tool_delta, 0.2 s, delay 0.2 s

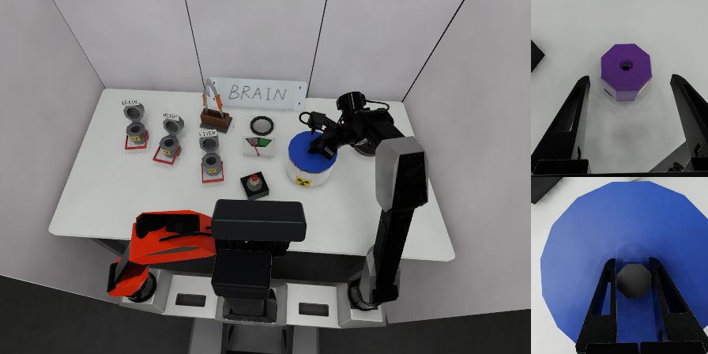R 170 762 517, -57 80 20, 32 0 95, 24. L 68 841 301, 53 52 67, 79 0 -62, 65. Camera 899, 2 88 48, 100 -2 0

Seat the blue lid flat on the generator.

R497500505500500500476 L500500500500500500501
